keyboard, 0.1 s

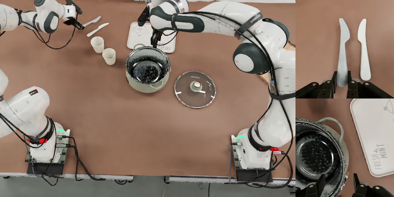R 66 998 783, -3 100 -9, 41 9 91, 56. L -408 1132 1012, 33 89 33, 70 1 -71, 22. Camera 1180, 1 91 41, 100 -2 0

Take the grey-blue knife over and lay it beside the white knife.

R> x1 L> f4 x22
